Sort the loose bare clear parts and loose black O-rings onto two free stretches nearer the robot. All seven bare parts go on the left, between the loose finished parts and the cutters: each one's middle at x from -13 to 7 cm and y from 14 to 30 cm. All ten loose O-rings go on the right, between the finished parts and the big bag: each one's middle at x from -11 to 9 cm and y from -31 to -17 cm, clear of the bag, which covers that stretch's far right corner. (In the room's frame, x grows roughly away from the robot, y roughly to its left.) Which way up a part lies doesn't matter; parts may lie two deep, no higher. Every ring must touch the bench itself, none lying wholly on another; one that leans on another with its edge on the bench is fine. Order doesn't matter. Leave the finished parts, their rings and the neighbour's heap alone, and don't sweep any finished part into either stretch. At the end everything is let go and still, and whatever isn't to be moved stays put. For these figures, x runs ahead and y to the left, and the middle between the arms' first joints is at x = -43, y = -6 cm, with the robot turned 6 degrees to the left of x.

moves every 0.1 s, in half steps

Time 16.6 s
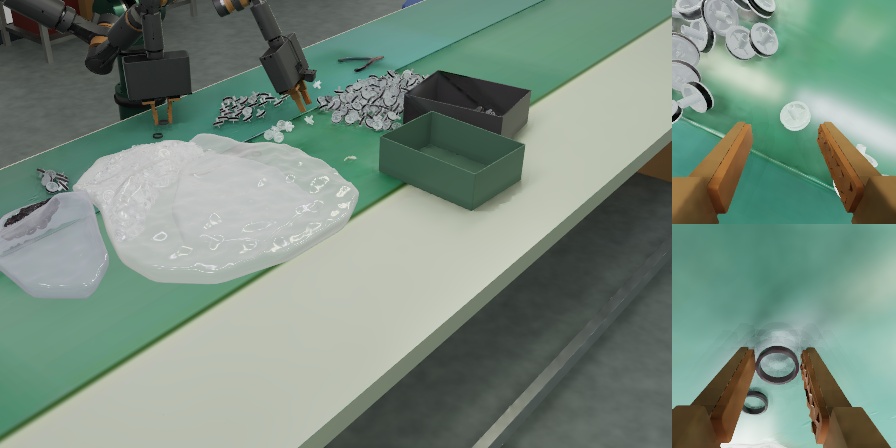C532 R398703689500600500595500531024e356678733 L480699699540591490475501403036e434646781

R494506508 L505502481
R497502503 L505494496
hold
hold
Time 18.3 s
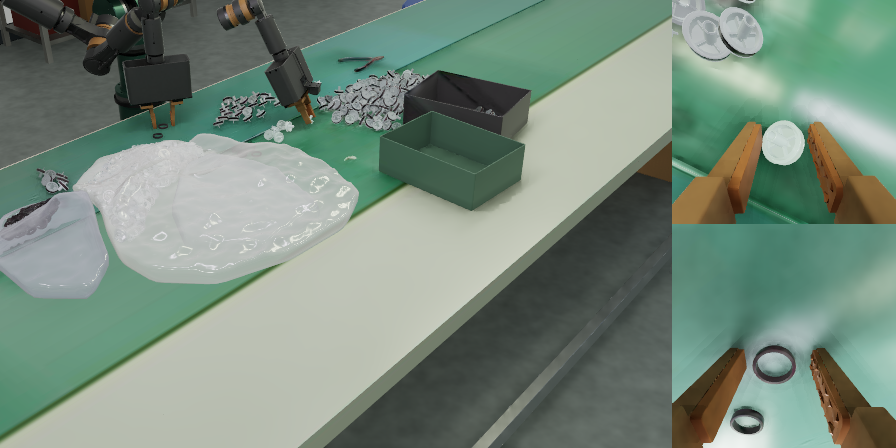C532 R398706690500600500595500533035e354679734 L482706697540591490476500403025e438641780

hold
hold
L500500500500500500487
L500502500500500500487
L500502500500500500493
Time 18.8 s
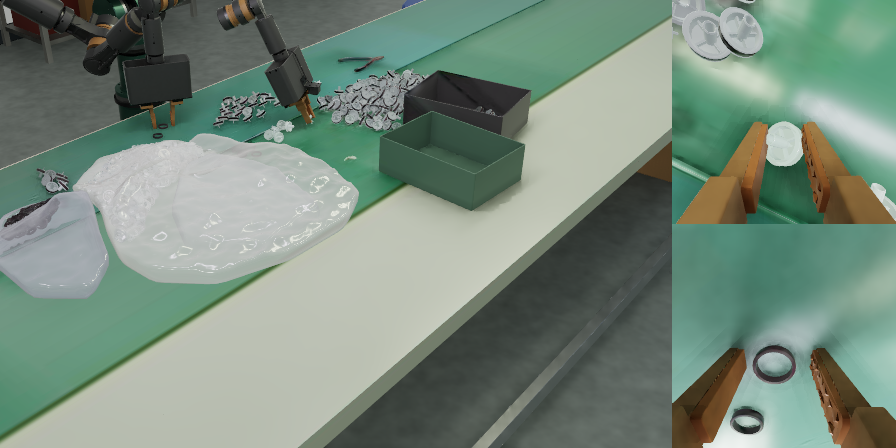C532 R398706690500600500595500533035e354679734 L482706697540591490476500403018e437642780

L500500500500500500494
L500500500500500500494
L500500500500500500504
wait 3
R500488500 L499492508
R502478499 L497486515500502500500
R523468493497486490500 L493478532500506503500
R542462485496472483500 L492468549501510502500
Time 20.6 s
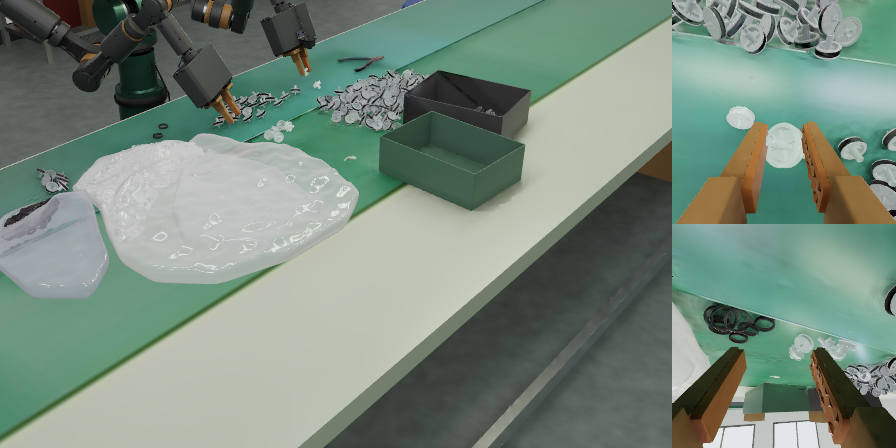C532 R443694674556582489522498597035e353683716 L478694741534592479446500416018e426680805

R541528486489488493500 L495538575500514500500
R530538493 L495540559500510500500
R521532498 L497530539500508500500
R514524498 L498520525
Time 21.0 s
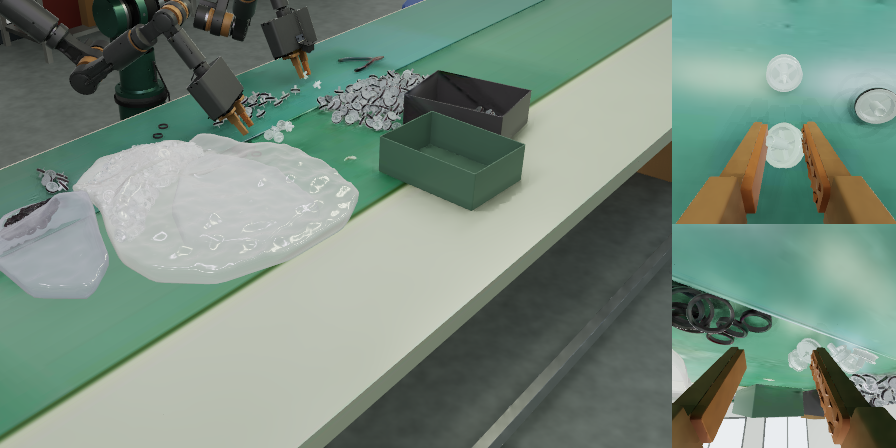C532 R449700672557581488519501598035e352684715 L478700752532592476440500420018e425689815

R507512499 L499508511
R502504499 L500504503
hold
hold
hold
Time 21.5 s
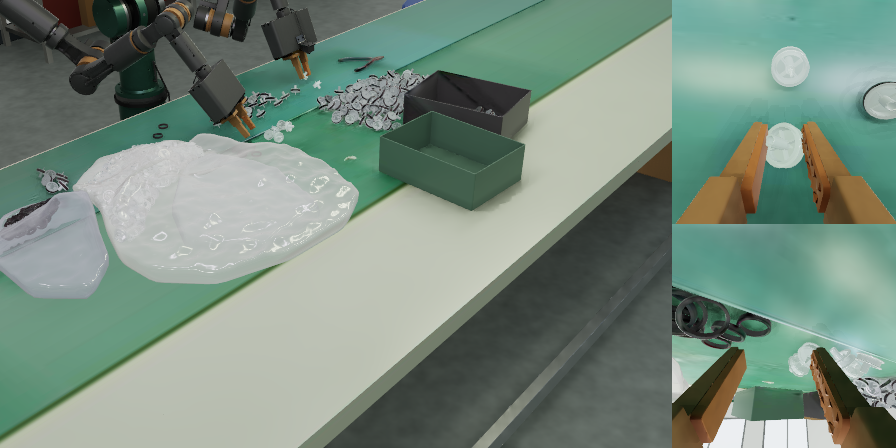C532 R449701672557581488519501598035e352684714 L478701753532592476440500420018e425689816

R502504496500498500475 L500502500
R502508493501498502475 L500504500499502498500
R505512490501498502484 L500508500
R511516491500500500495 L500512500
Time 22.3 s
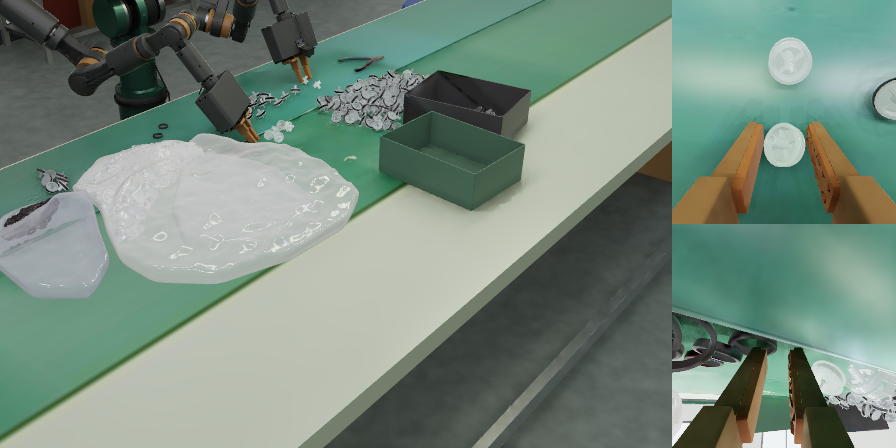C532 R453706670557581489518500598011e352684712 L478703753533591475439500421027e424691818

R503504500500500500495 L500500500500500500509
R500502500500500500495
R500500500500500500500
R500500500
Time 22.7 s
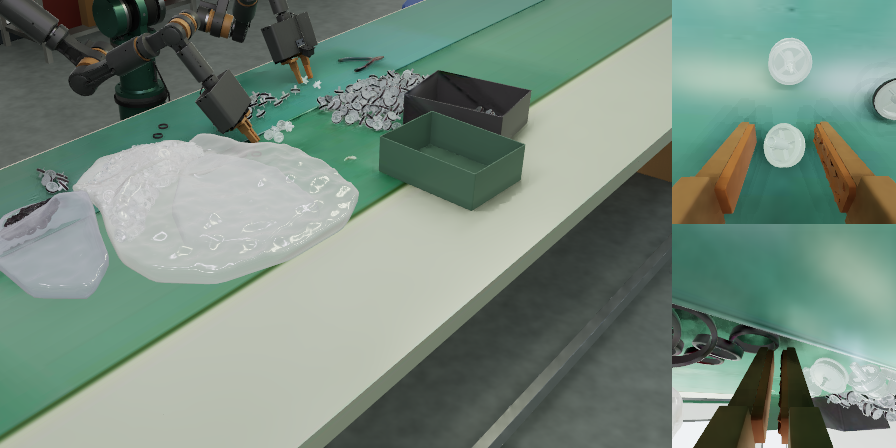C532 R453706670558581489518501598004e352684712 L478703753533591475439500421032e424691818

R501506502500500500505
R498504501501500502505
hold
hold
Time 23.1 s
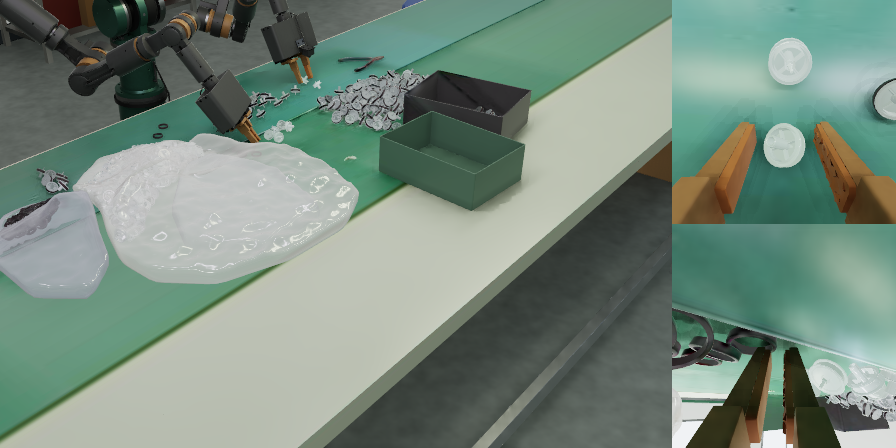C532 R453706670558581489518501598007e352684712 L478703753533591475439500421032e424691818

hold
R497500497
R495500497
R496500498
R499502498
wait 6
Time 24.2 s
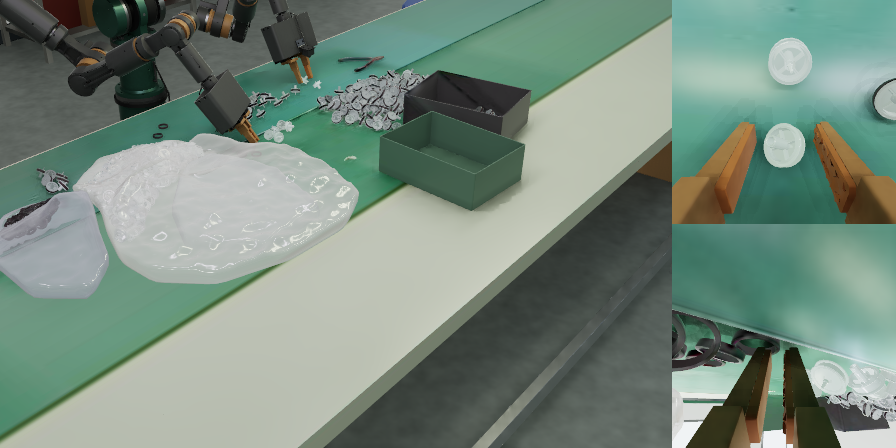C532 R453706670558581489518500598007e352684712 L478703753533591475439500421032e424691818

R500500500500500500493
R500498500500500500493
hold
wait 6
R513496510
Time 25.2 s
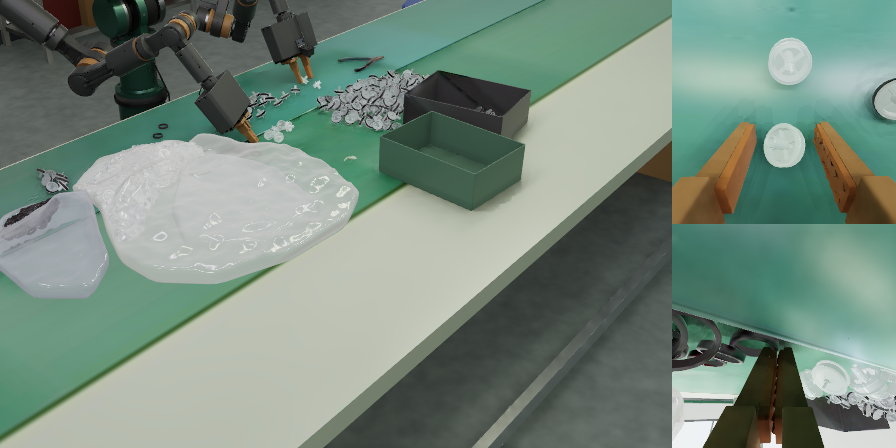C532 R453706670557581489518501598000e352684712 L478703753533591475439500421032e424691818

R525492518
R519494513
R505498503
hold
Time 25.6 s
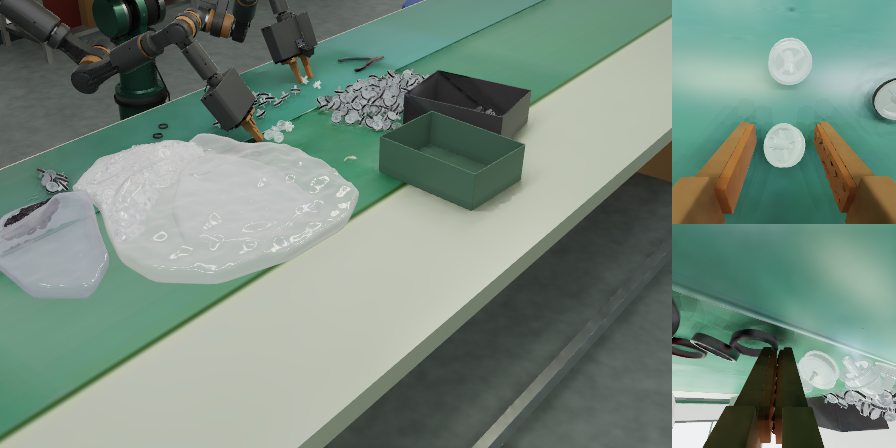C532 R455706671557581489518501598000e353683713 L478703753533591475439500421032e424690818

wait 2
R498490504 L500488500
R498482510 L500476500
R487470516 L499458483500502500506
R474460522 L494446465498506501506
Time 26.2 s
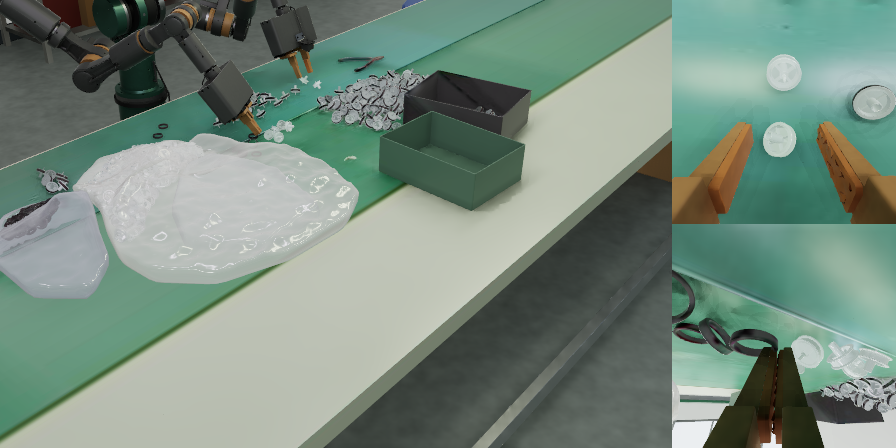C532 R453701674557581489518500598000e353683714 L477698751532591475439500421036e425688814

R449460527502498499500 L488454429496512501500
R428464527 L483468402494516500500
R404482523499496498500 L478488377494518500500
R388496519 L475504362494522500500
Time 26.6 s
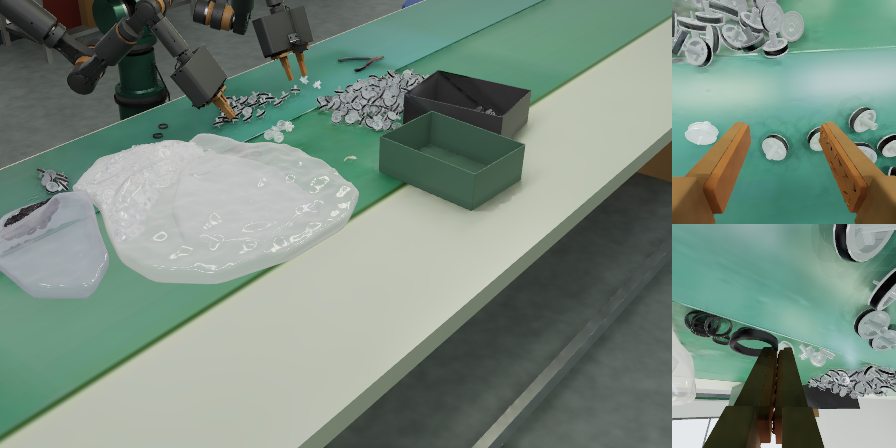C532 R436695679558581491516500599000e346687721 L473693728528590468429498430038e427679803

R378506517502496499500 L474510360494522500500
R377508515502494499500 L476508360494522500500
R378510514e434524545 L476508360494522500500
R378510514500496500500e435520547 L476506360492522499500
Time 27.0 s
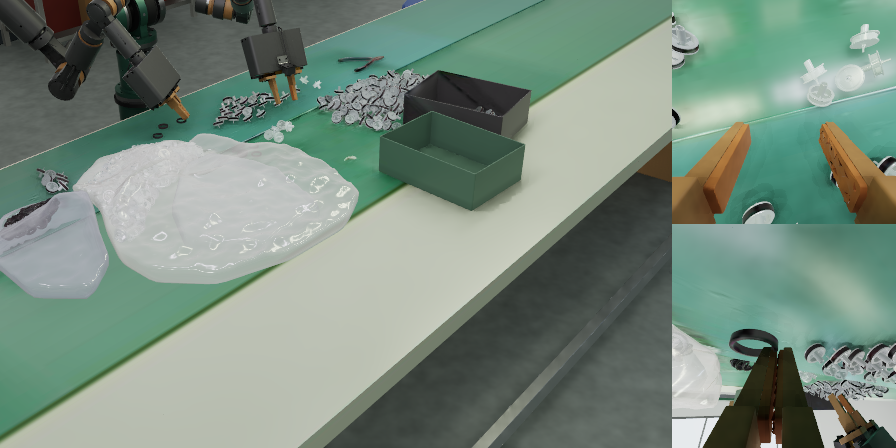C532 R410697682558581492512500599000e332693729 L468696698522589459418494443038e431668793

R398516515 L478506377493518498500
R417522510500498500500 L482504395495516497500
R443524506 L489506425496512498500
R464522504500498500500 L497508453499506498500
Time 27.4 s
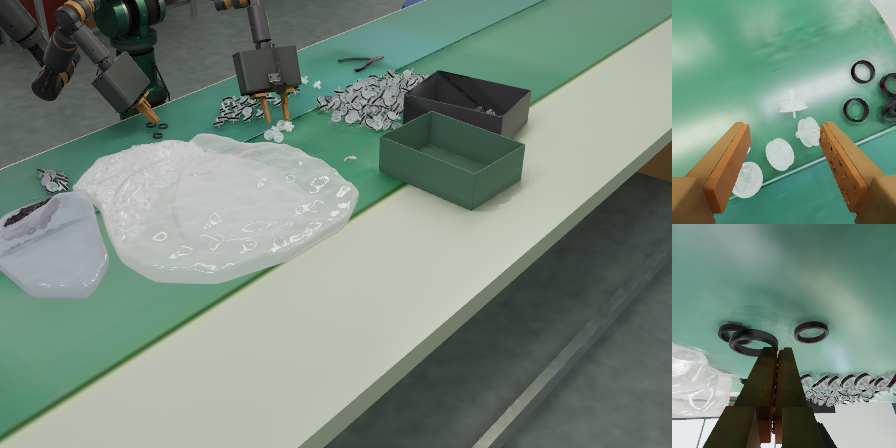C532 R395701684558581493511500599000e321696735 L464699679519587454413493452038e435656786

R484514503 L499506477
R496506501 L500498494
hold
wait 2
R499502498 L499506496
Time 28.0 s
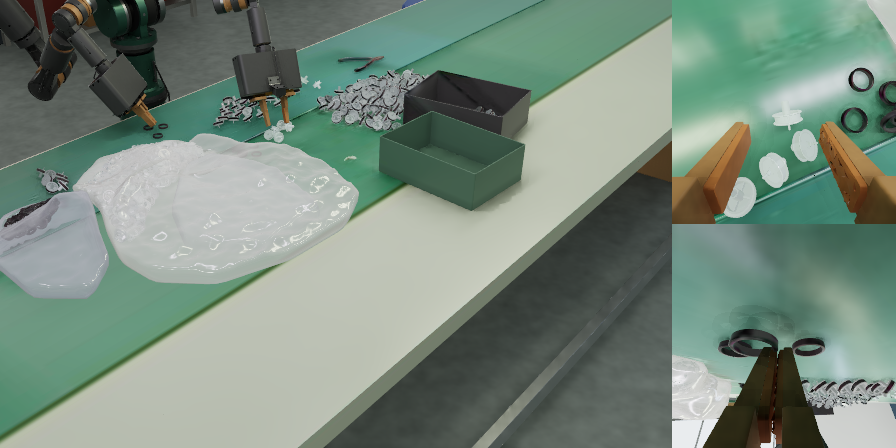C532 R393702684559581494510500599000e319697736 L465699677519587454412494452038e437653784

R499504498 L498512488497500500500
R499508498 L501522486
R500510500 L506530485
R500510500 L505522488
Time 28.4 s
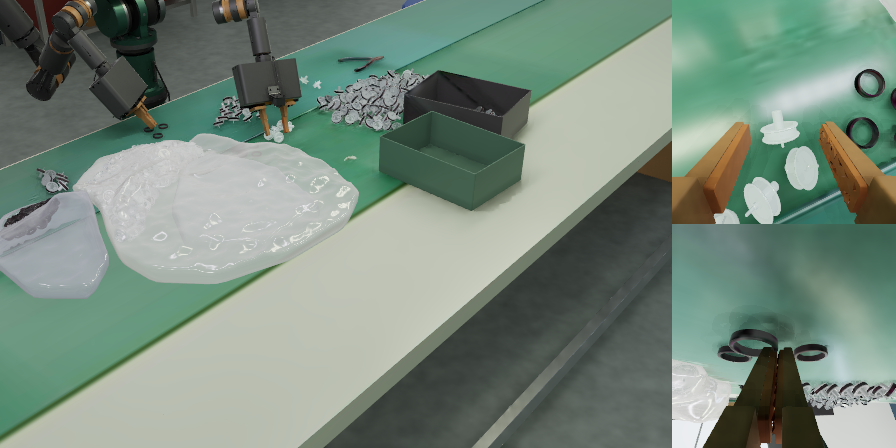C532 R393704684559581494510500599000e318697736 L465704674519586453412493452038e437651784

R500508500 L505514490
R500504500500500500514 L503508495500500500487
R498500501500500500510 L503502500500500500487
R498500501500500500505 L501500502500500500480
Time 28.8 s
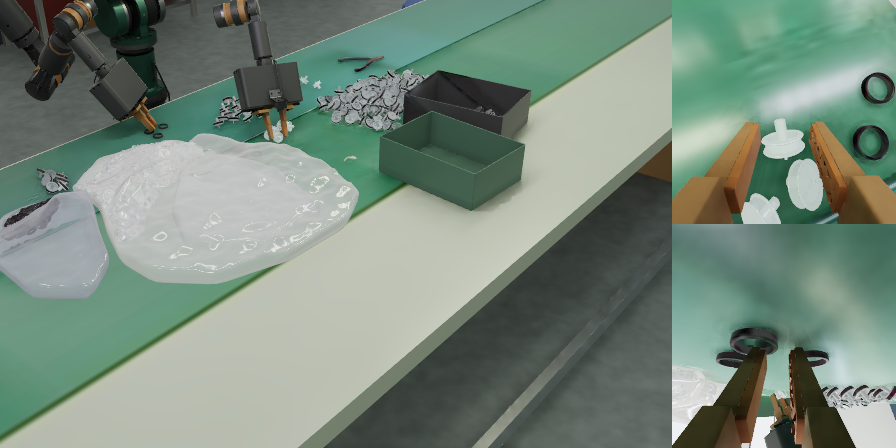C532 R393704684559581494510500599011e317697736 L465705673519586453412493452024e438650783

L500500500500500500485
L500500500500500500491e511500501
L500500500500500500491e511500501
L504502502502500499491
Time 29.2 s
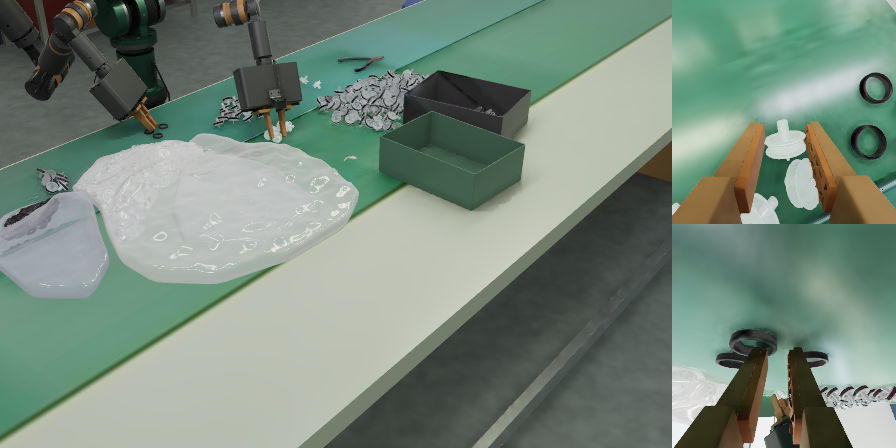C532 R393704684559581494510500599011e317697737 L465705672519586453412493453021e439650783

hold
hold
hold
hold
R510488497507508502500 L500490500
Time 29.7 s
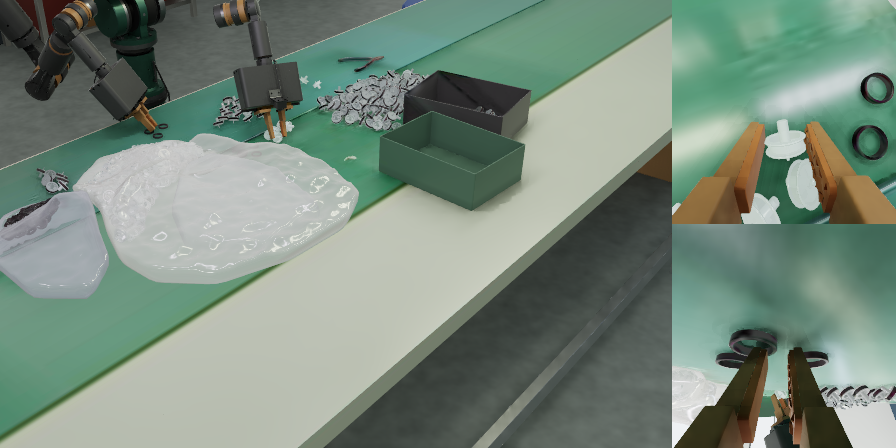C532 R393704684558581494511499599011e319696736 L465705673519586453412493452021e439650783

R519476495513516502500 L500482503
R544462487524536506520 L500470516
R561456483536552514520 L503460529
R586460478543568516513 L508466553
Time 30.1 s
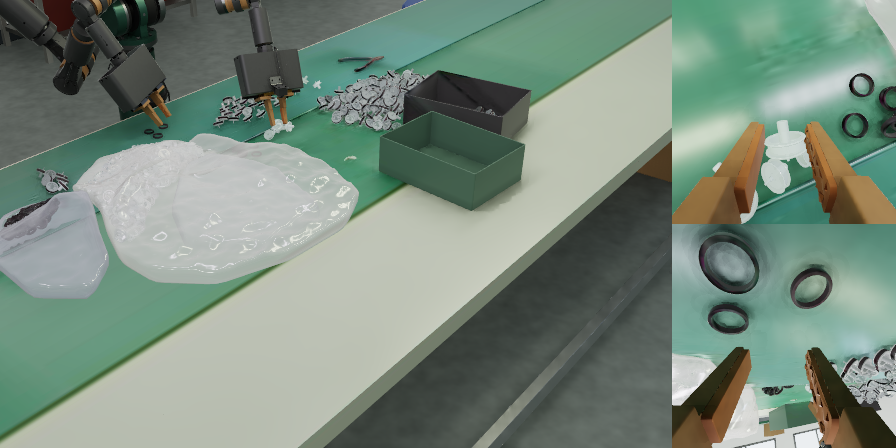C532 R403698681549587495543481588030e339689732 L466697678519586453412493452021e439655786

R597470473547580518500 L514474572498502501490
R602476475545586522500 L519490597498504501490
R600478473541588523500 L526498612
R599478474535590523500 L528506620500502500490
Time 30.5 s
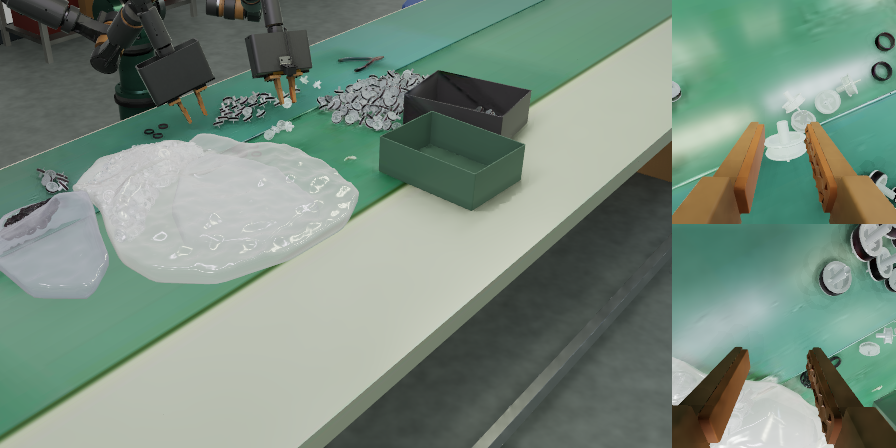C532 R423694675531595498590471532030e364673725 L470694698518586452411493454022e437671797

R597478473533590524500 L528504620
R597478473526590525500 L528502620500502500490
R596478471520592527500 L528502620500504500490
R583482474515580521500 L528500620
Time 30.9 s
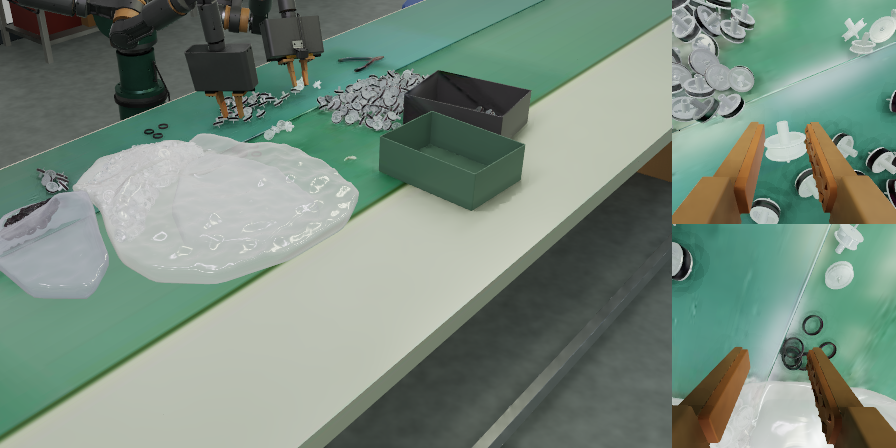C532 R443691670514599502591488461030e378654712 L477694724517586452410493456022e438684810

R569484476510566515500 L529500622500502500490
R543510480503544510500 L530504619
R520540478499536508500e488488437 L529506615500502500490
R504554483498516507500 L524520597
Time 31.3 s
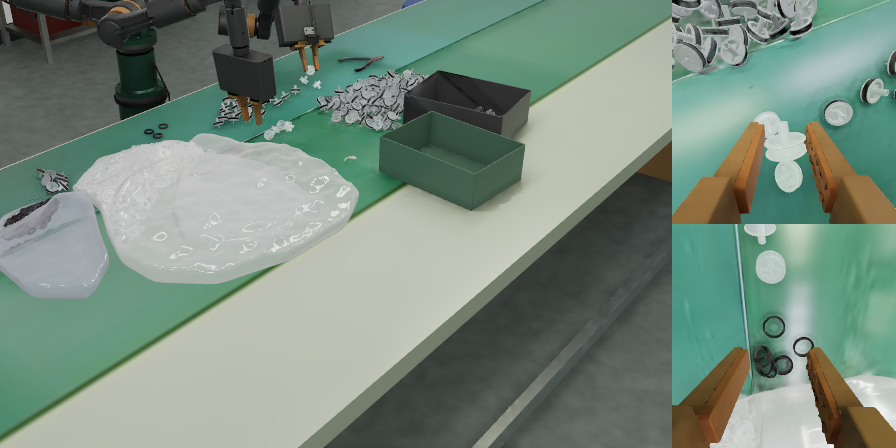C532 R452694666509600501576494435031e378648694 L482695748516586452410493458022e440692823

R504558502502502506500 L520532580500502500490
R500546503502500506500 L512532555
R497532500 L508524535
R499516498 L504512515
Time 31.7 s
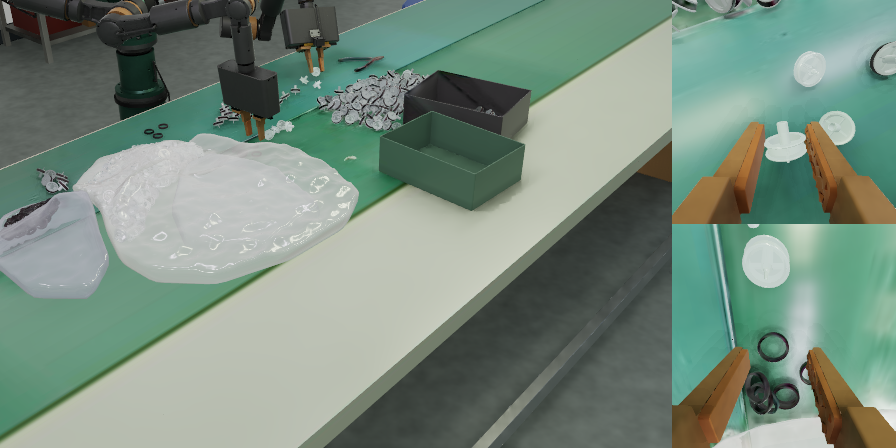C532 R453702667506600503576497435031e378648694 L485700759515586452409493459022e440696832

R500506500e499496493 L501504504
hold
hold
hold
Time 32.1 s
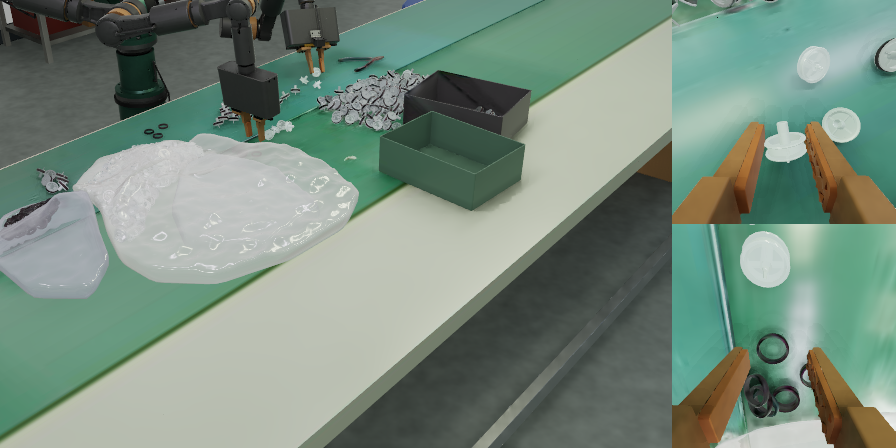C532 R453703667506600503576497435031e378648693 L485700759515586452409493458022e440696832

hold
R496504501501500504500 L497502500
R493510504501500507500 L497506500
R494518500 L497510500
R499524498 L500510500
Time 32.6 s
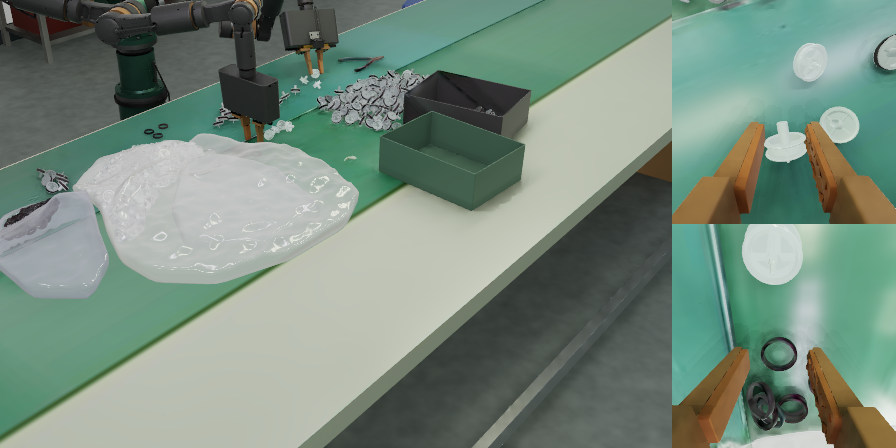C532 R452706667503600503576500435031e378647692 L484701758515586451409493459022e439696833

R500522500 L500510500
R498516501 L500506500
R498508501500500500489 L498504501501500502514
R498502501500500500489 L500502500501500502510
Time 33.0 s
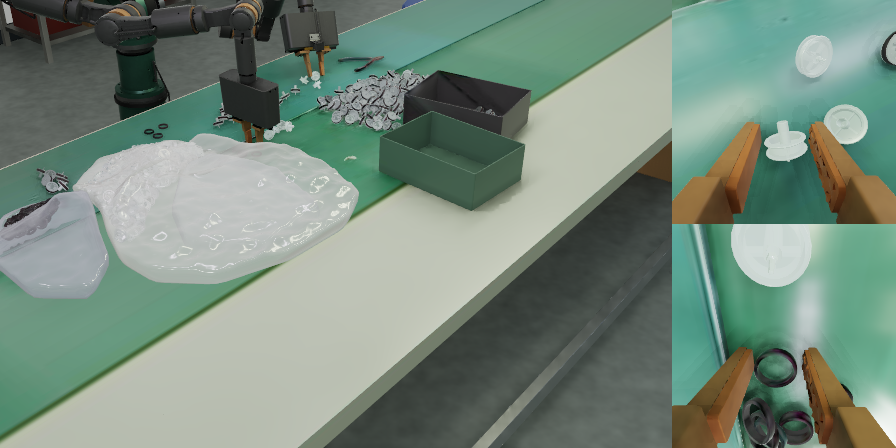C532 R452708668503600504576500435025e378648692 L484703759515586452409493459029e439697834

R500502500500500500494
hold
hold
hold
R500496500500500500507 L498490501
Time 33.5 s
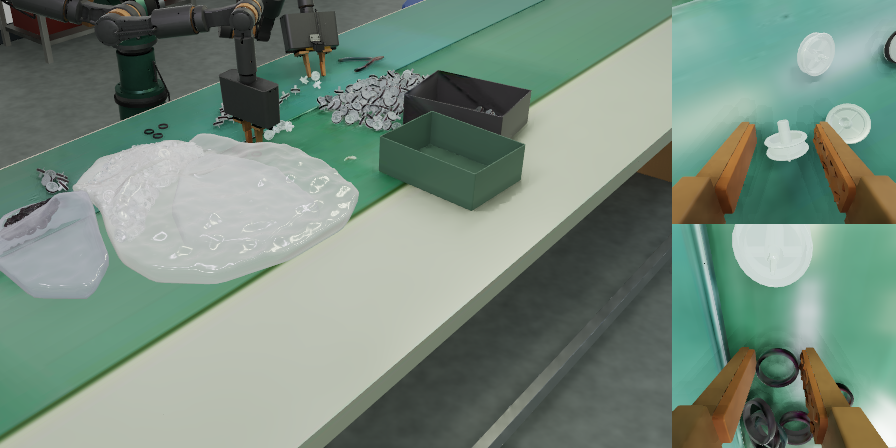C532 R452708668503600504576500435023e378648692 L484703759515587452409493459031e439697833

R502494499 L498482501
R500488497 L498470488
R500484500 L495460478
R500478500 L487462453500502503500
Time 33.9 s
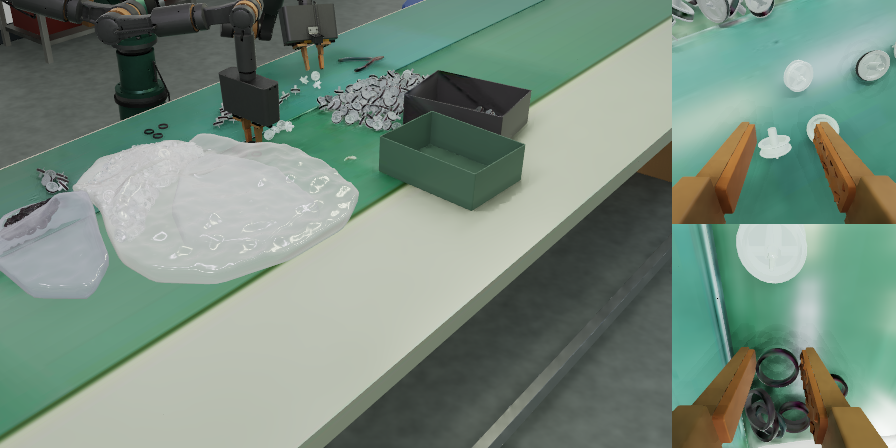C532 R452706668503600503576500435023e378647691 L483697756514587453409492459031e441694827

R500474500 L480472433
R502458499 L474484410500504503500
R500444497 L466496395503506503500
R493442495496496495500 L464500386504504505500
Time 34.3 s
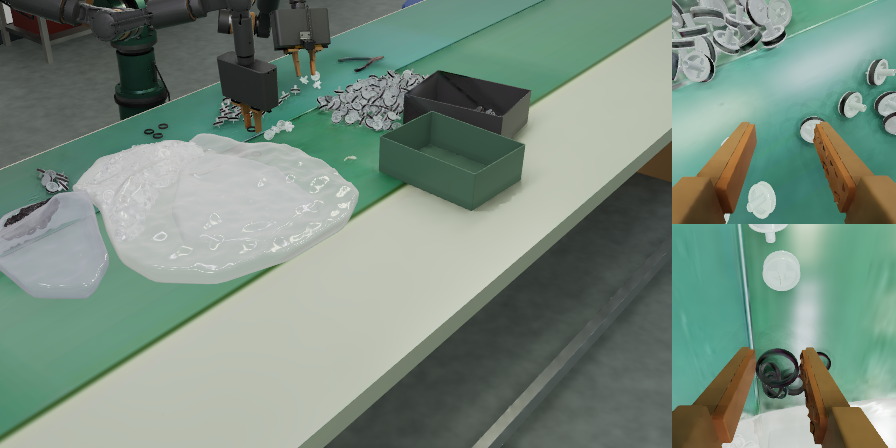C532 R451696668505600503576499435023e376646688 L478695736511588454408491461031e441687815

R487448498495492491500 L463500385502504506500
R464472520499478498500 L463500385501504504500
R442496533502464509500 L463500385503504503500
R418514548502448506500 L463500385503506503500
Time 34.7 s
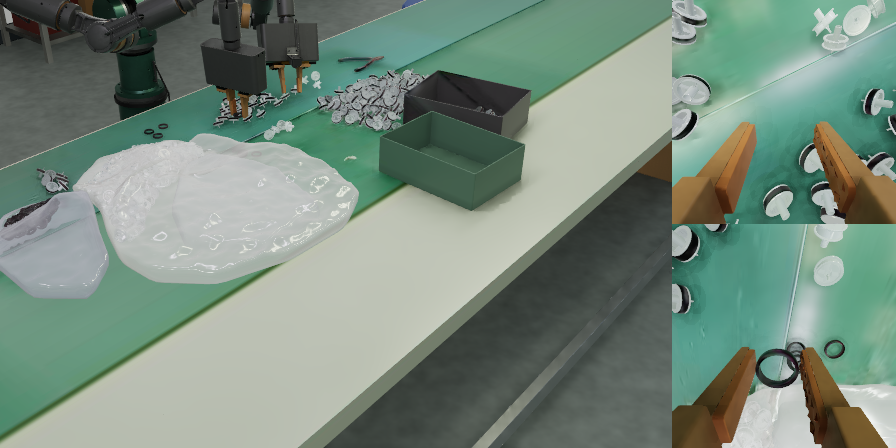C532 R442691673503600504588499453023e372654687 L470696712506589455408488464031e440676802

R398524559500436500500 L465498383501506504500
R389532564499432498500 L464498386502504506500
R388532566500432500500 L465498391503504503500
R401534557500442500500 L472496408501504502500
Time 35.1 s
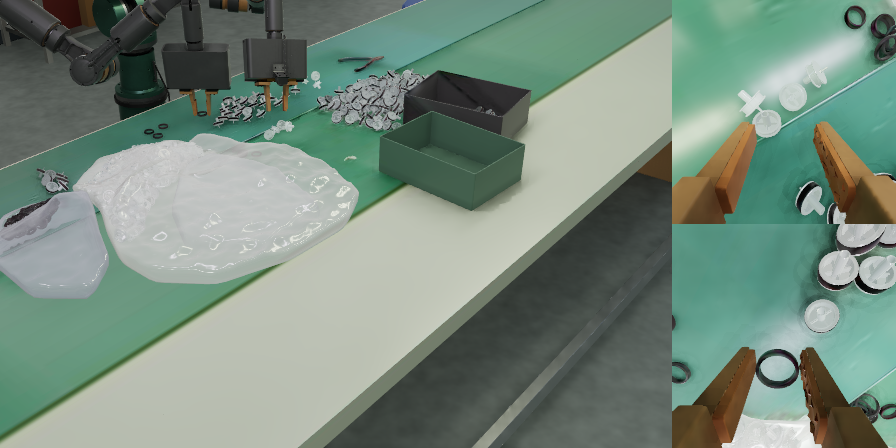C532 R419697686501600504600499501023e359673691 L463697689502590456407486467031e441661790

R418536548502450499500e442564533 L477496426503502503500
R445534531500466500500e457544526 L486500449
R467530520500480500500 L493504467
R484518509500492500500 L497504484
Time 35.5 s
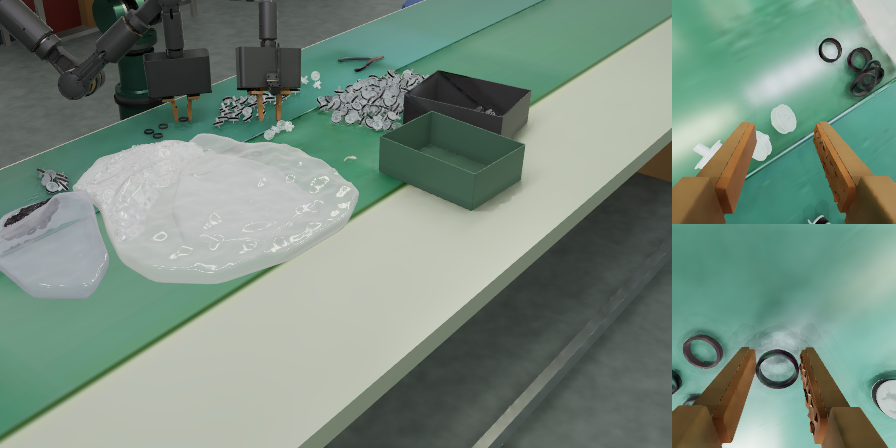C532 R409703692500600504597499523023e351682695 L460698679501590457407485467031e442650784

R494506502 L499500496
hold
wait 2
R501502502 L500508497
R503504500 L502516493
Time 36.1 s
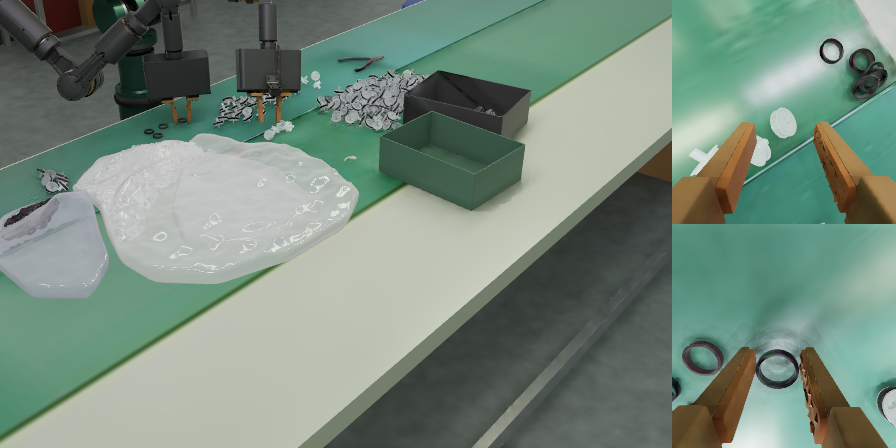C532 R408704693500600504597499524023e350682695 L460699678501590457407485467031e442649783

R500508500 L501524489
R500510500 L501530486
R500510500 L500526487
R500508500 L501518492
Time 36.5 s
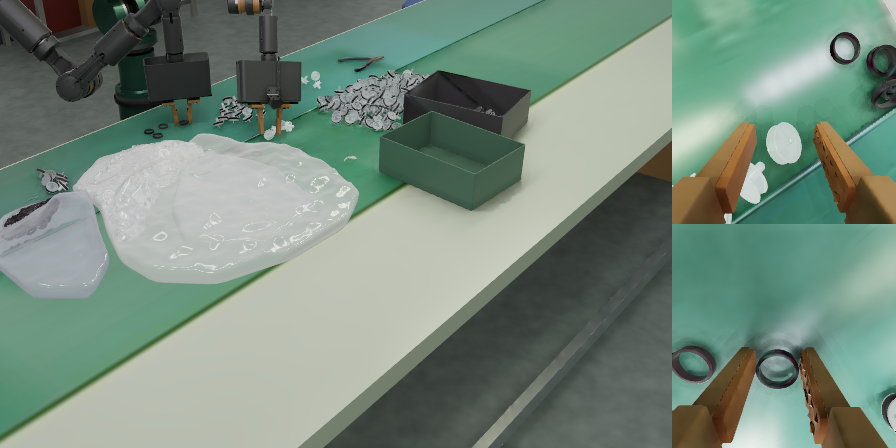C532 R409706693500600504597499523023e349683695 L460705675501590457407485467031e443646782

R500504500501498502514 L502508496500502500489
R500500500501498502510 L502502499500502500489
L502500499500500500484
L501500502500500500488
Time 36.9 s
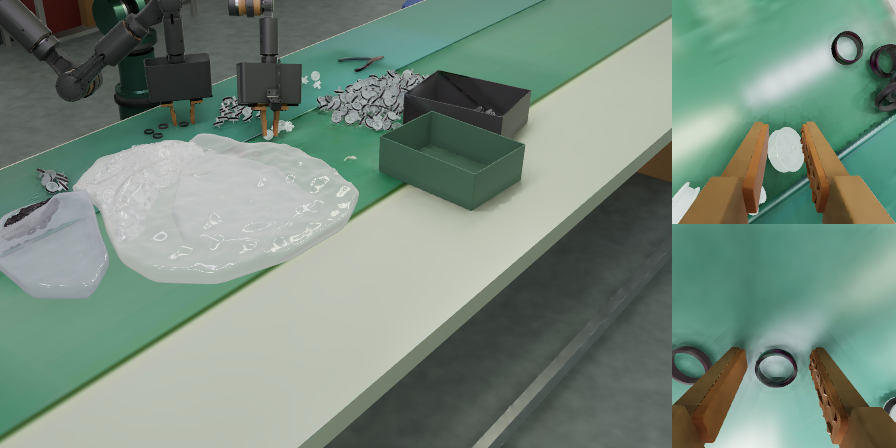C532 R409706693500600504597499524034e349683695 L460705675500590457407485467017e443644782

L501498502500500500493
L500500500500500500493
L500500500500500500493
hold
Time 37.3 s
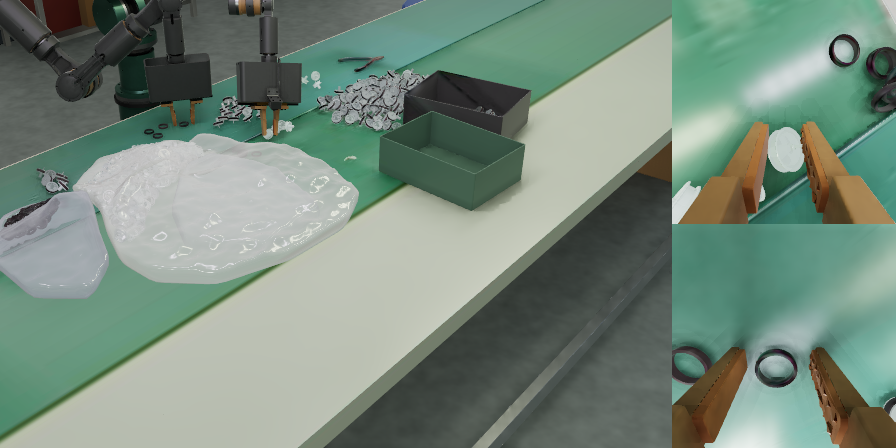C532 R409706693500600504597499524034e349682695 L460705675500590457407485467017e443645782

hold
R500490500 L500490500
R502480499 L503478500
R520466486497490497500 L507460512500498500490
R533458474496480495500 L512444521500494500490
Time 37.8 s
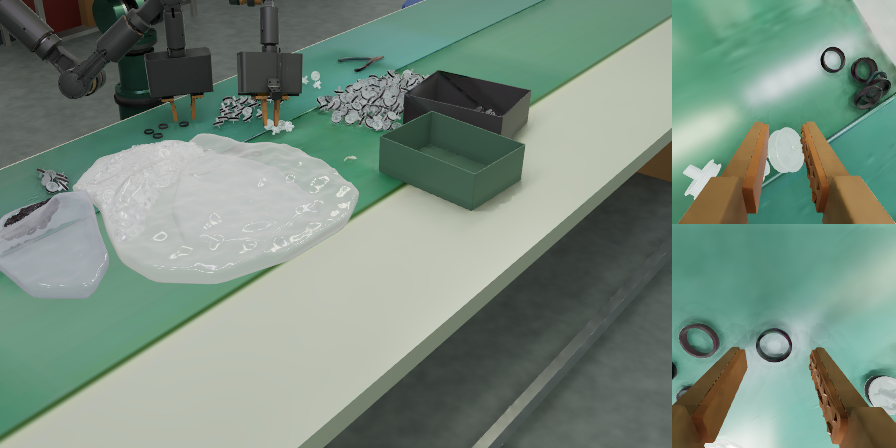C532 R411701691500600503596499529034e352679692 L461698677501590457407484466017e443646783

R558464454496466495500 L523450549501486502490
R579470439493454495500 L534454571503478500490
R595472423488448495500 L541480599504470502490
R602472416488442495500e550418457 L548498616501464502490
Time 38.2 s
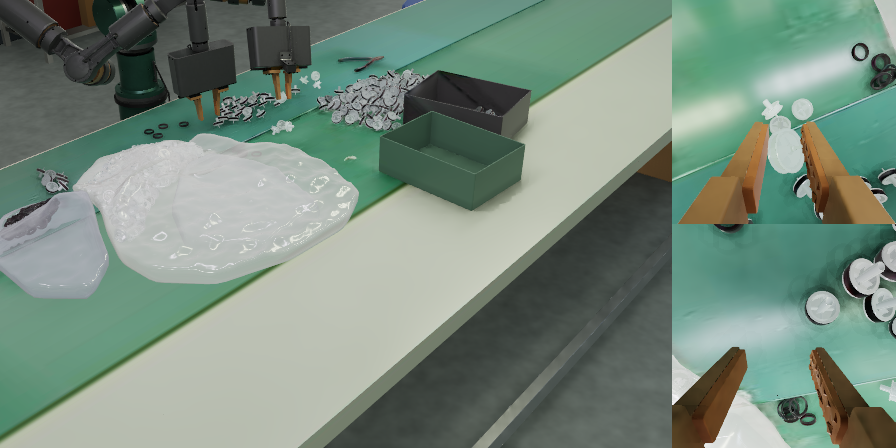C532 R429695677504600498578498563034e361665682 L469690694508591460415485449017e441658789

R602470414489440496500e554412471 L552516624501462502490
R603470421487442498500 L550520625501462502490
R585476431486452496500 L552520626501462502490
R570482441486460493500 L552520626500462500490
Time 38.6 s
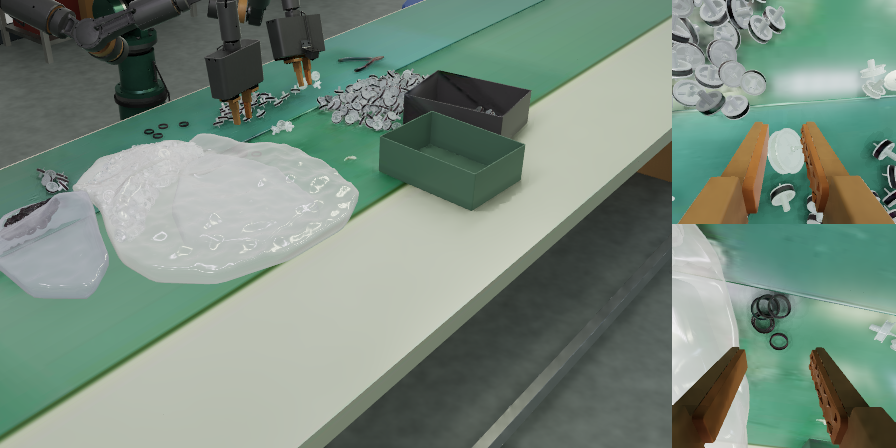C532 R449690661509599491546504588034e370649677 L480692720519591464433485427017e437674800

R547508460490474495500 L552518624499462498490
R529530476495488497500 L552518624499464498490
R512548487498494501500 L543524607499468498490
R505556493502498506500e511504525 L538528591496472498490
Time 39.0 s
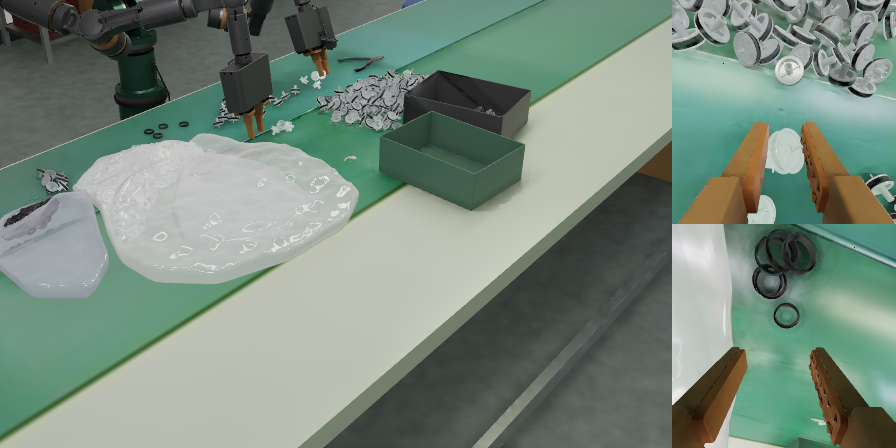C532 R454697656511599489537506593034e372645678 L491696744529590469454485413017e435684810

R502544496e511502525 L524528563497482500490
R501530502 L514528538500490500490
R501514502 L506516516
R500504500 L502506506
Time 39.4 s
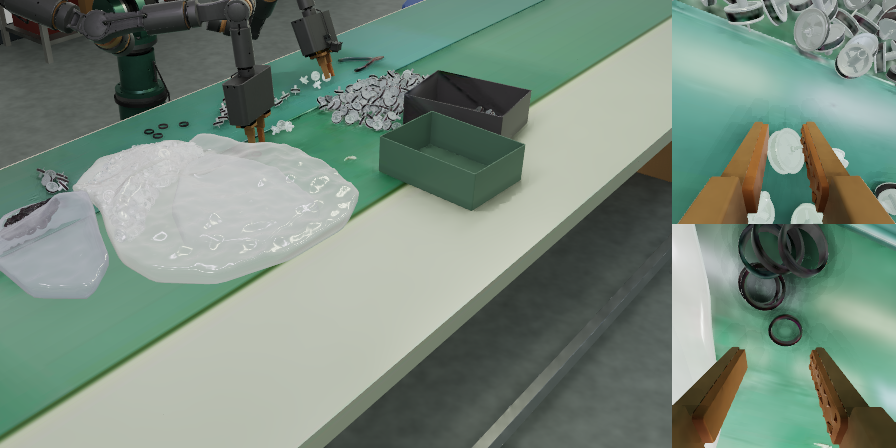C532 R455702656510599490537506593034e374646681 L493700751531590470459485410017e433688816

hold
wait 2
R503504503500500503500 L498502501
R502508506 L497504500499500498490
R504510505 L499508498
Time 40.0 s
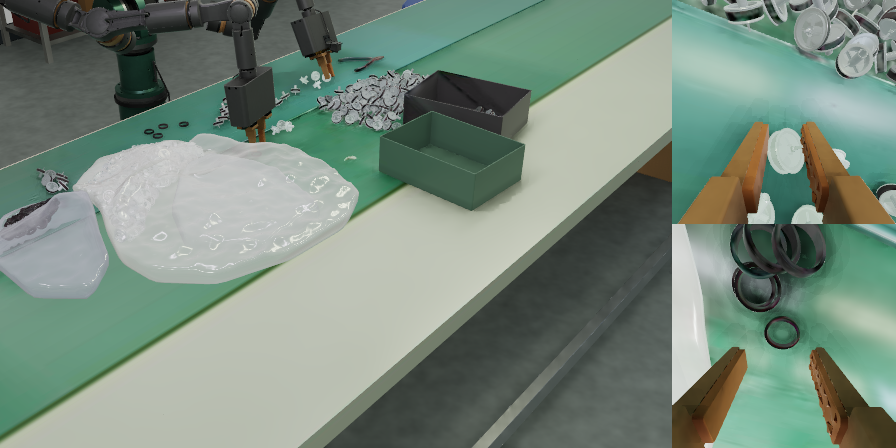C532 R455703657509599490537506593034e375645683 L493701751532590470459484410017e433689816

R501516502 L498512501
R502518499 L498508501
R502520499 L500506500
R500514500 L500504500500500500515
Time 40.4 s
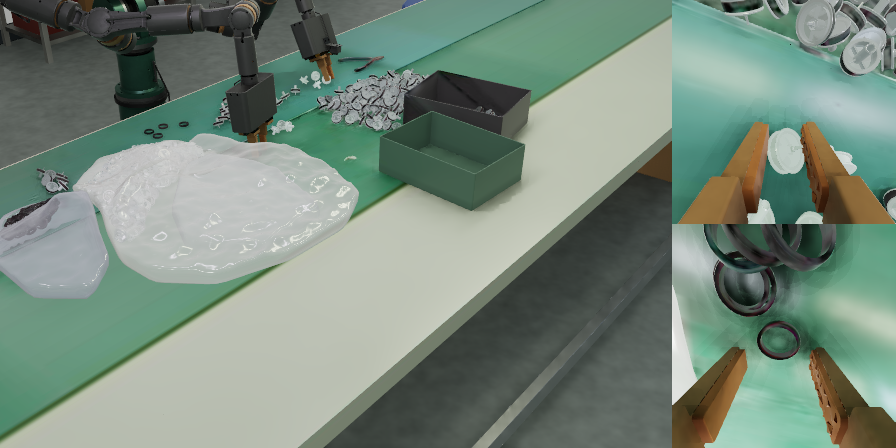C532 R456707657509599490537506593034e375645684 L493702751532590470459484410019e433689817

R500510500 L500502500500500500515
R500504500501500502486e506492508 L500500500500500500510
R501500502500500503486e505492506
R503500503500500500493
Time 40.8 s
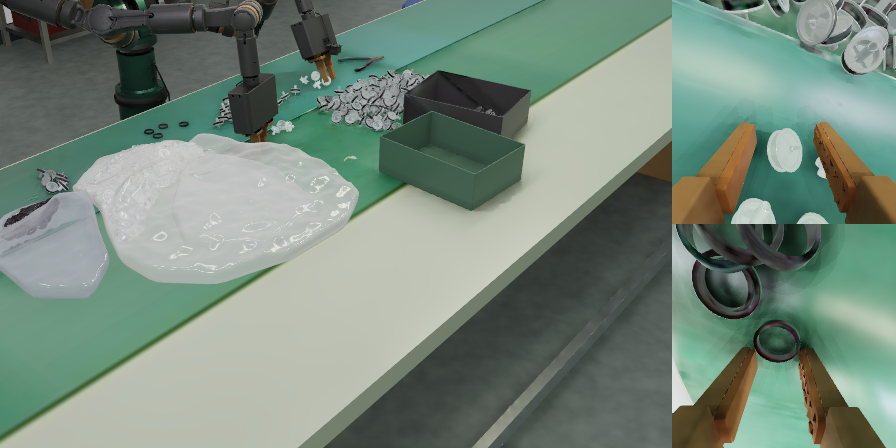C532 R456708658508599491537506593022e376644685 L493703751532590470459484410031e432689817

hold
hold
hold
hold
R499488498 L500490500
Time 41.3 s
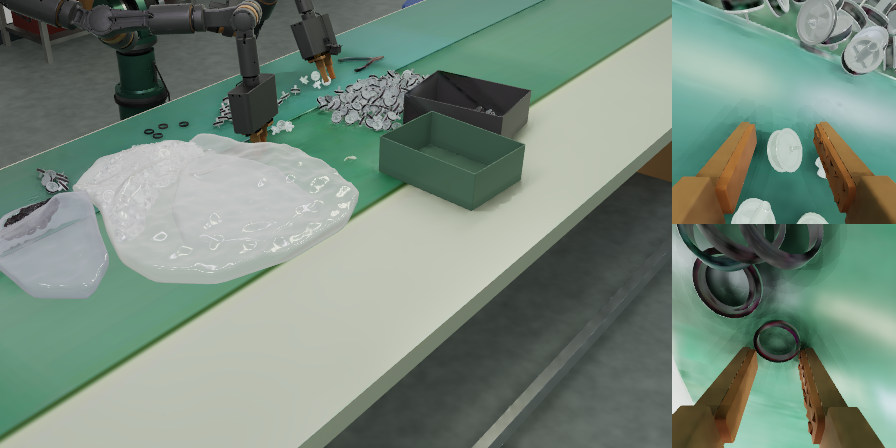C532 R456707658508599490537506593022e375645684 L493703751532590470459484410031e433689817

R500476497499502498500 L500480500
R503454497498502494500 L502466499
R504436499497500490500 L500456497
R503430500497500490500 L495464481
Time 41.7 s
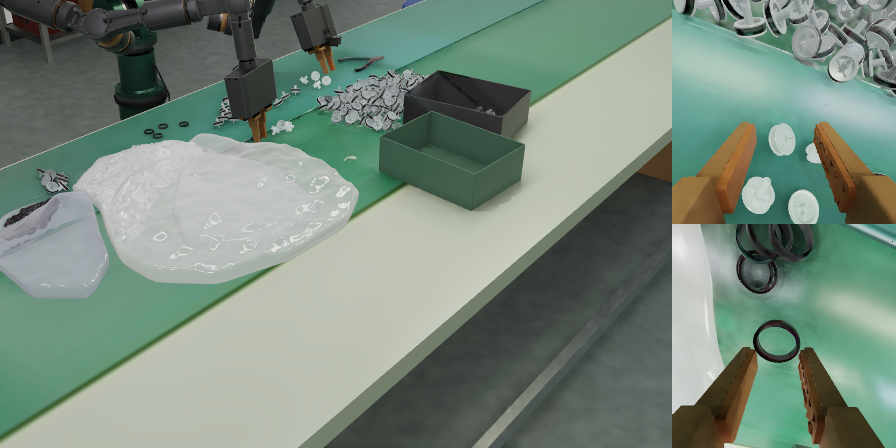C532 R456697657513598488537506593022e374645681 L493696751532590470460485410031e434686813

R497434503498500491500 L489476465
R476456521503502503500 L477490438503500503500
R453478537504504515500 L469500416
R427504559502506509500 L459502396501502504500
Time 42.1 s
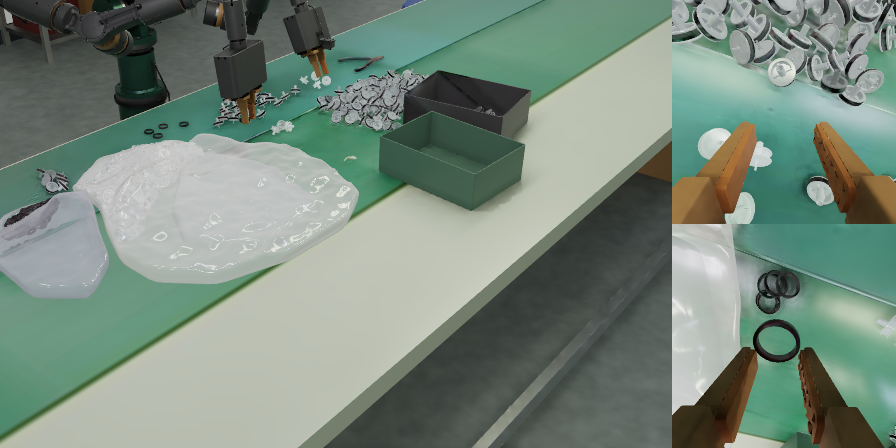C532 R449689663509599489540507592022e371649680 L488695737531591472460485409031e433680805

R408522574502506499500e449614533 L455504384501502507500
R396534582502506496500e439626554 L454502380502502506500
R394534589502508496500 L452502378502502506500
R393534593502508496500 L454502380502502506500
